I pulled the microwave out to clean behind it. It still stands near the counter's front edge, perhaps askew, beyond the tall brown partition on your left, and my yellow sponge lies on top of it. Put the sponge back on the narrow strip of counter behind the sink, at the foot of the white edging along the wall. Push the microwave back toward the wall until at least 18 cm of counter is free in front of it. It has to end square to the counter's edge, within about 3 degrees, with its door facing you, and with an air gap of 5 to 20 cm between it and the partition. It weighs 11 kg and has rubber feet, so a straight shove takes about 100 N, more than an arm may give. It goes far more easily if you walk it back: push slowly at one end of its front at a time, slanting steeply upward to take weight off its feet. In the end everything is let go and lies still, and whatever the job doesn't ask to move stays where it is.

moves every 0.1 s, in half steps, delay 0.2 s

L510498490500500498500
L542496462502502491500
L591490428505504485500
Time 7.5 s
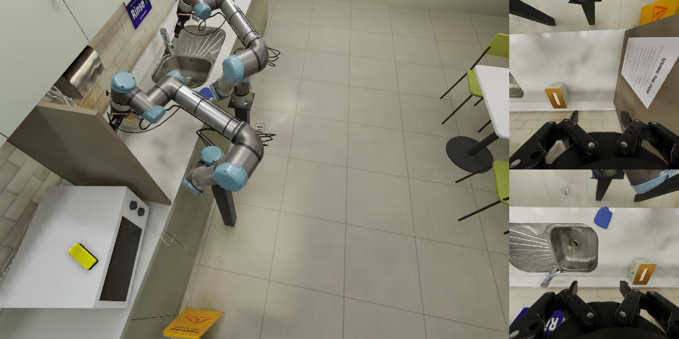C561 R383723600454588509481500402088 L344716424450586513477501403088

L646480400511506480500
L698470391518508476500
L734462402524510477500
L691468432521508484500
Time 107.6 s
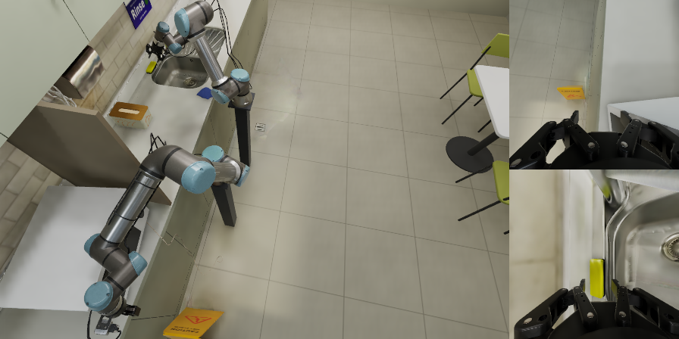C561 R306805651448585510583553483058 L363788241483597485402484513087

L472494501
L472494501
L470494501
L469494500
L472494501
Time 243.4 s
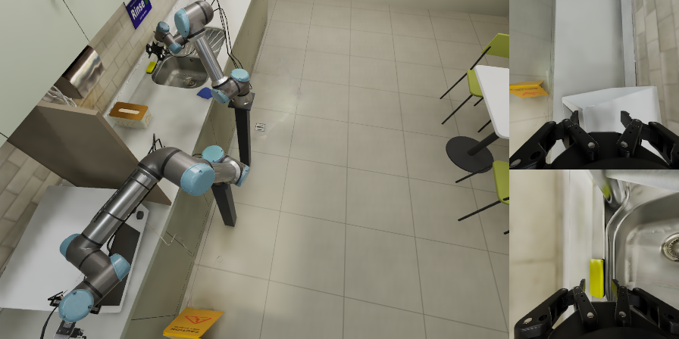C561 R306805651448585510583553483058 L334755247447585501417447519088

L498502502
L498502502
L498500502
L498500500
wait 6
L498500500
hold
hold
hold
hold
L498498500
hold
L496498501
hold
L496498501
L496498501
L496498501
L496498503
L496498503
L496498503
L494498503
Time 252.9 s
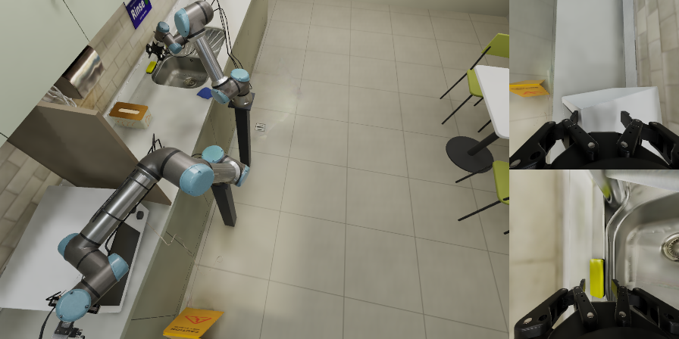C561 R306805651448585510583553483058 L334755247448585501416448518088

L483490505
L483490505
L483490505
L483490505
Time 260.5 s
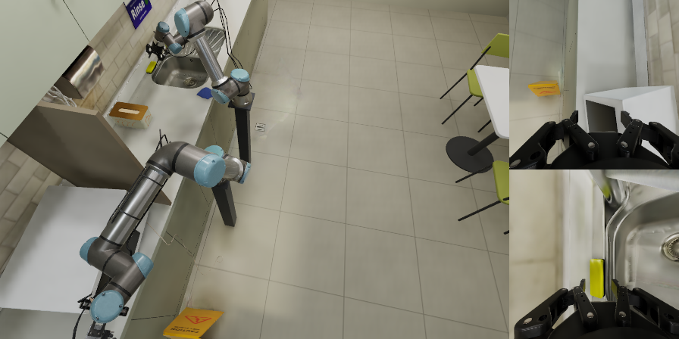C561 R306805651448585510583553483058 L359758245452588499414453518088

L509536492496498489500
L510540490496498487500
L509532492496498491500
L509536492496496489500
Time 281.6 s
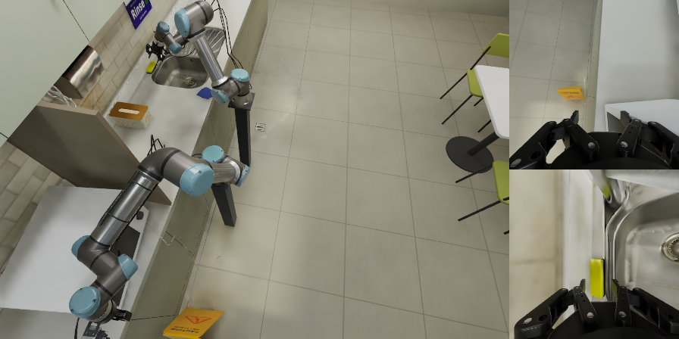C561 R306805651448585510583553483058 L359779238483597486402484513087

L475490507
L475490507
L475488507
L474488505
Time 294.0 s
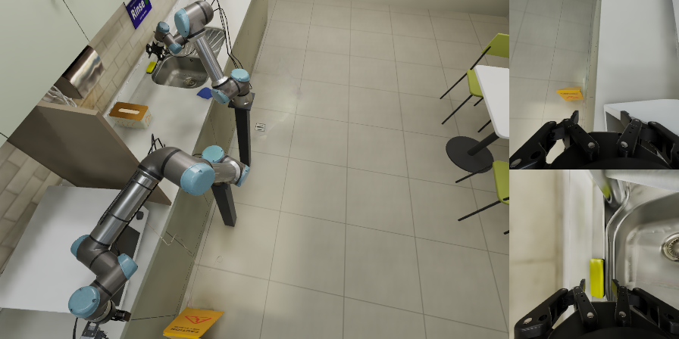C561 R306805651448585510583553483058 L359777238482597485402484514087

L478492502
L478492502
L478492504
L478492504
L478492502
L478492502
L478492502
L476492502
L476492502
L476492502
L476492502
L476492502
L476490502
L476492502
L476492504
L476492504
L476492504
L476492504
L476492504
L476494504
L476494504
L476494504
L476494504
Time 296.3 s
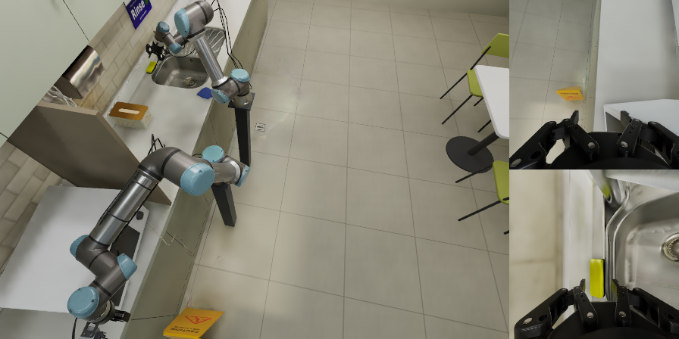C561 R306805651448585510583553483058 L359776237482597485402484514087

L476494504
L476494504
L476494504
L476492504
L476492504
L474492505
L474492505
L474492503
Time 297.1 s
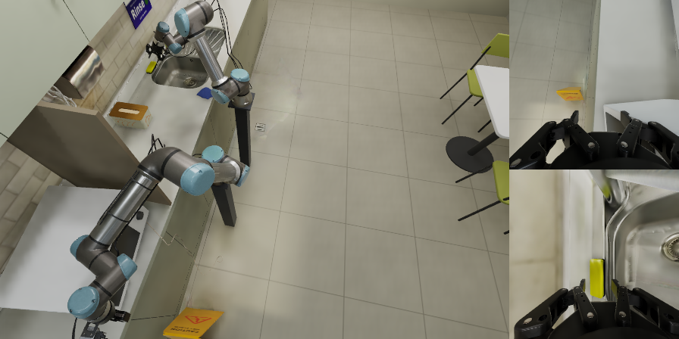C561 R306805651448585510583553483058 L359776237481597485402483514087

L476494504
L474494505
L474494505
L474494505
L474492505
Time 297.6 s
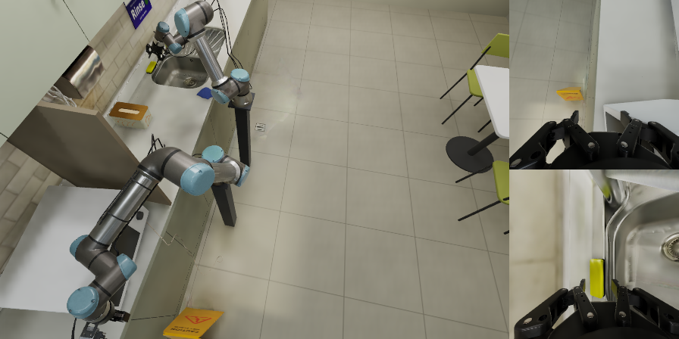C561 R306805651448585510583553483058 L359776237481597485402483514087

L474492505
L474492505
L474492505
L472492505
L474492505
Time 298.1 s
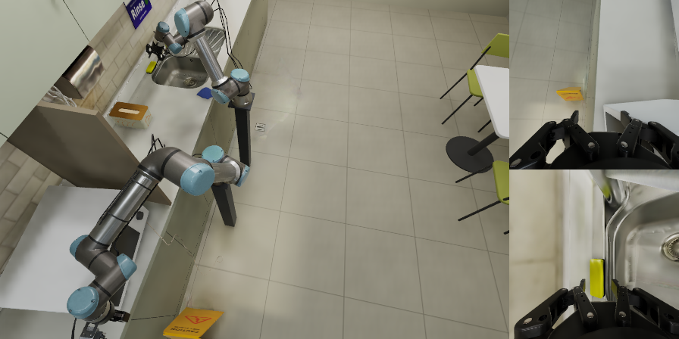C561 R306805651448585510583553483058 L359776237481597485402483514087

L474492503
L474494505
L474494503
L472494505
L472494505
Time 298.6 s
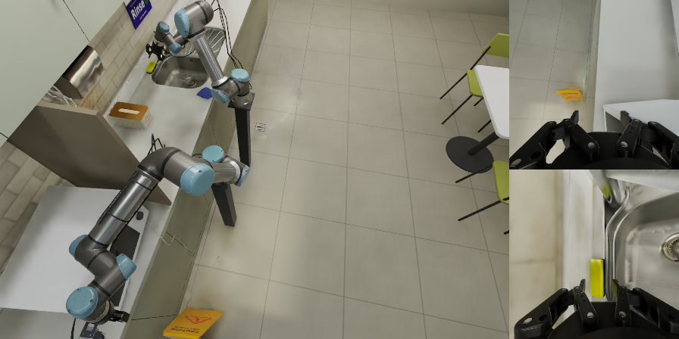C561 R306805651448585510583553483058 L359775237481597485402484514087

L474494505
L474494505
L474494505
L472494505
L474494505
L474494503
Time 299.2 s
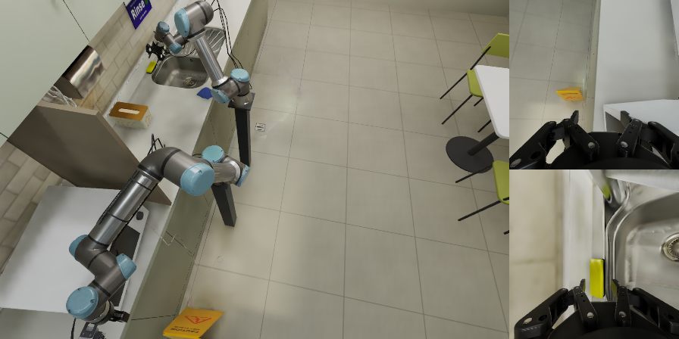C561 R306805651448585510583553483058 L359775237481597485402483514087

L474496505
L474496505
L474496505
L474496505
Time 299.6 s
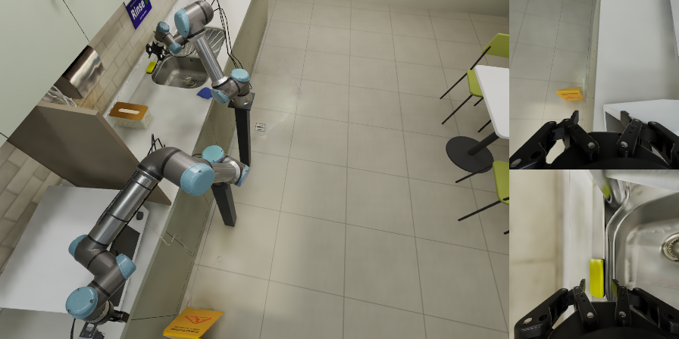C561 R306805651448585510583553483058 L359775237481597485402483514087

L474496505
L474496505
L474496505
L474496505
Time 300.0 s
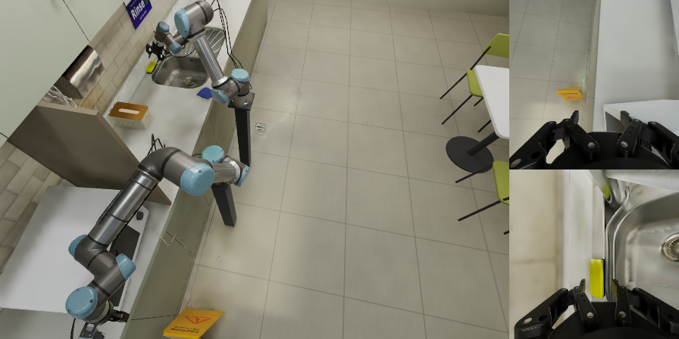C561 R306805651448585510583553483058 L359775237481597485402483514087

L474496505
L474496505
L474496505
L474496505
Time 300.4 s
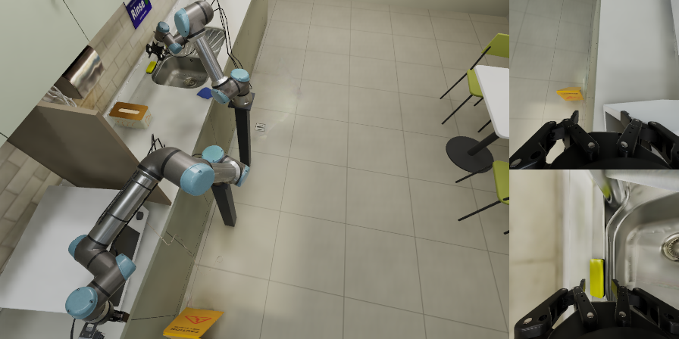C561 R306805651448585510583553483058 L359775237482597485402484514087

L472496505
L472496505
L472496503
L472496503
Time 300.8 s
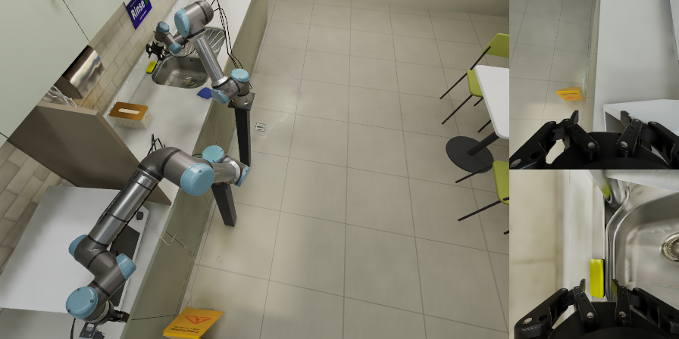C561 R306805651448585510583553483058 L359775237481597485402483514087

L472496503
L472496503
L472496505
L472496505
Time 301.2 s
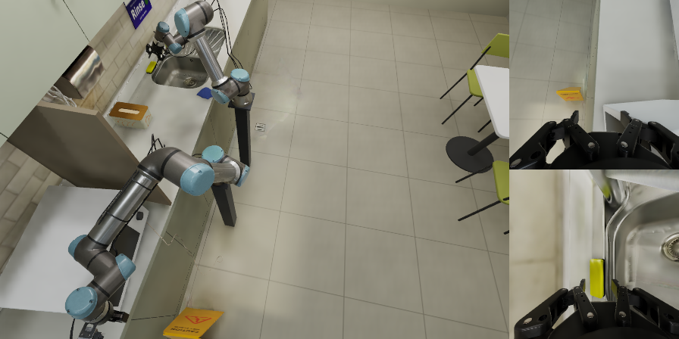C561 R306805651448585510583553483058 L358774237481597485402483514087

L472496503
L472496503
L472496503
L470496503
L470496503
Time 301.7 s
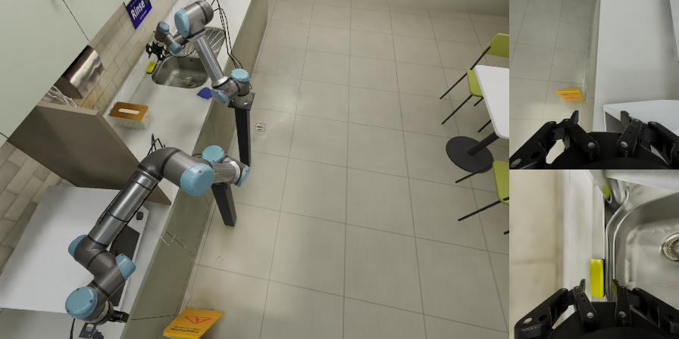C561 R306805651448585510583553483058 L358774237481597485402483514087

L470496503
L470496503
L470496503
L470496503
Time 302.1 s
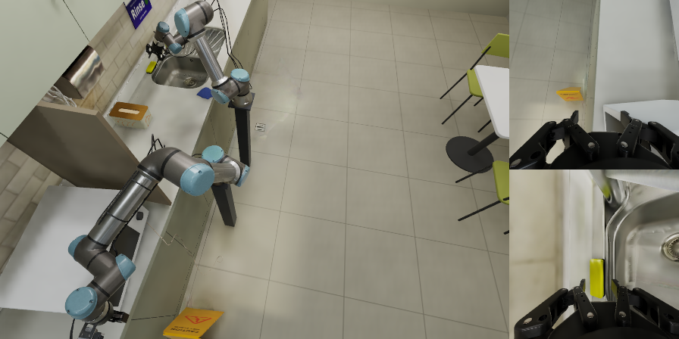C561 R306805651448585510583553483058 L358774237481597485402483514087

L500500500500500500500
hold
L507502505
L507502503
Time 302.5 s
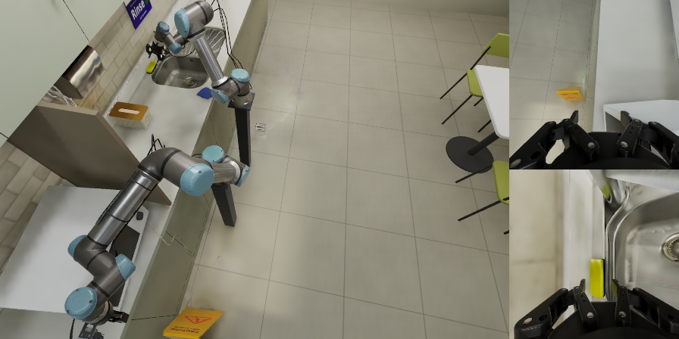C561 R306805651448585510583553483058 L358774237481597485402483514087

L507502503
L507500503
L504498501
L504498501
L504498499
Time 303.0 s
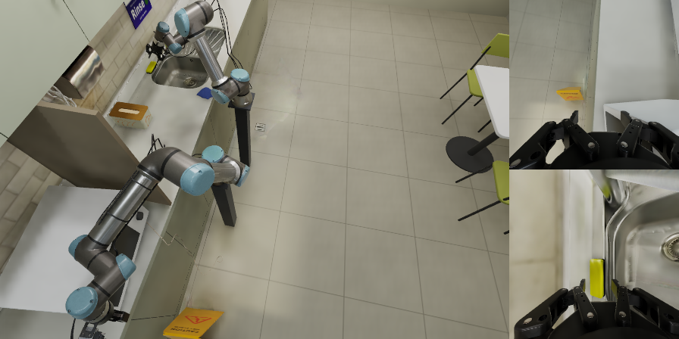C561 R306805651448585510583553483058 L359775237482597486402483514088

hold
hold
hold
hold
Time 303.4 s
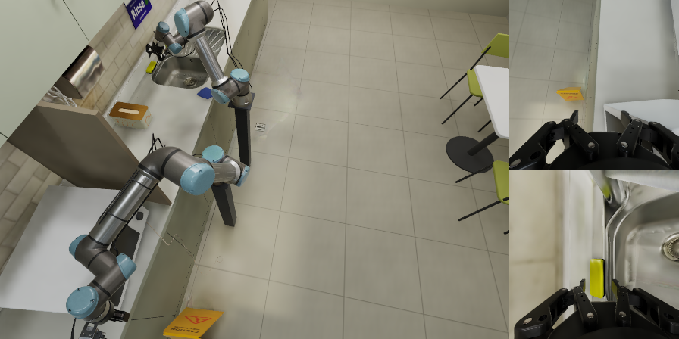C561 R306805651448585510583553483058 L359775237481597485402483514088

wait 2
L510494500
L520488498
L521480502501500504500
L520474507503502508500
L510468512506504513500
L501464516508506519500
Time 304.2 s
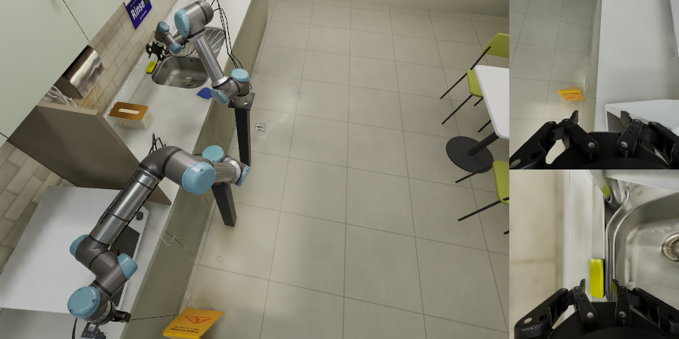C561 R306805651448585510583553483058 L361774237481597485402483514088

L495460519508508523500
L491456520509508525500
L490454522509508527500
L490452522511508526500
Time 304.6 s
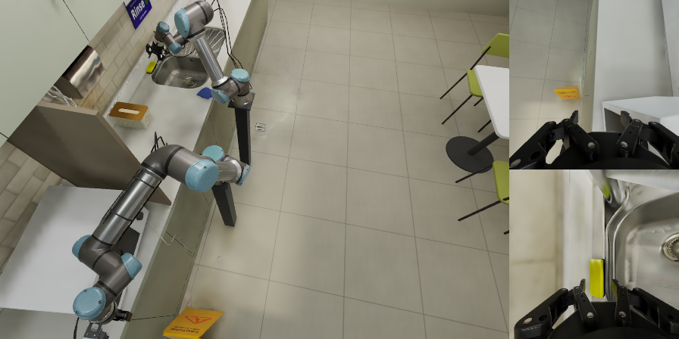C561 R306805651448585510583553483058 L362770238476596488404477515088

L488452523511508526500
L488452523511508526500
L488452523509508527500
L488452523509508527500
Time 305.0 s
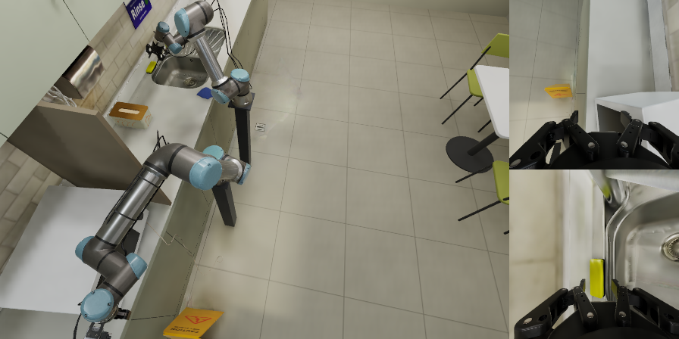C561 R306805651448585510583553483058 L361764241464593493408465517088

L488452523509508525500
L490452522509508525500
L481462518508506521500
L474470515507504515500
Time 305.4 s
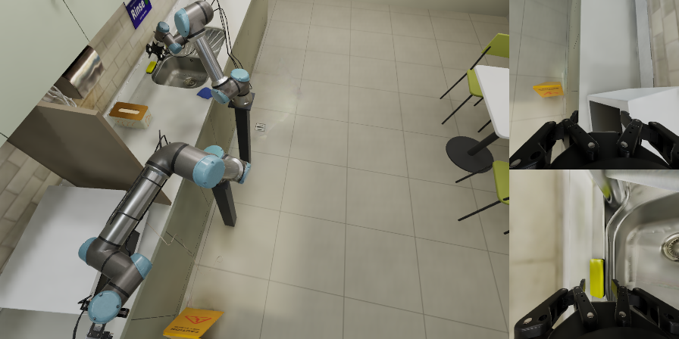C561 R306805651448585510583553483058 L359759244454589498413455519088

L465480510504502509500
L459488508503502506500
L452494507
L448500505
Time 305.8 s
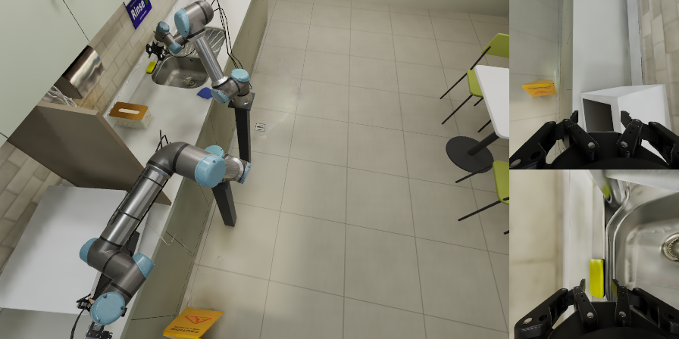C561 R306805651448585510583553483058 L357755246448585501417448519088

L448502503
L448502503
L460502503
L462504503
